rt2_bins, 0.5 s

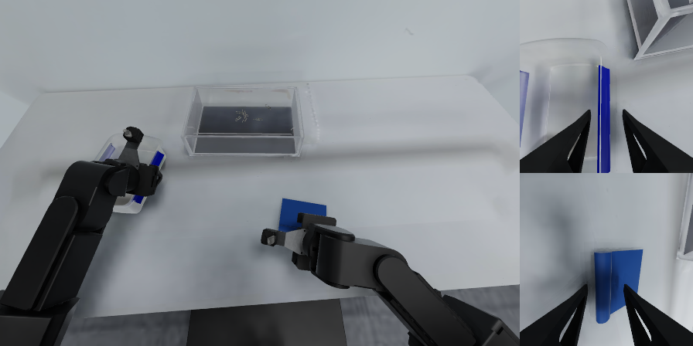R 341 -70 27, 43 12 -89, 90 -15 41, 52. L 478 305 50, 53 -1 -85, -16 -98 -8, 47. Base. Camera 219 26 512, 50 0 -86, 0 -100 0

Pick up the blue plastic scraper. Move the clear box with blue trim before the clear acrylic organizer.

0 130 128 122 131 129 130 173 124 128 124 126 130 129 203 128 128 128
